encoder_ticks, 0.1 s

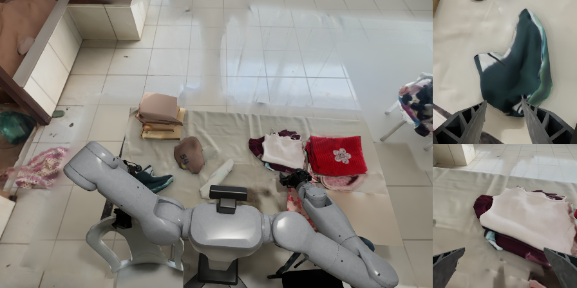R joints 13 28 -46 -131 66 14 -7, 351 -310 173, 78 20 -59, 25 -97 0, 82. L joints 110 53 -45 -117 -66 -13 -10, 273 445 157, 31 -6 -95, -84 -49 -24, 37. Camera -188 28 1292, 51 2 -86, 7 -100 1
2195,2363,1524,554,2799,2211,1971,82,3302,2646,1537,714,1302,1898,1935,37

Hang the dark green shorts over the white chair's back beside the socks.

2195,2363,1524,554,2799,2211,1971,82,3317,2606,1508,761,1207,1913,1849,43
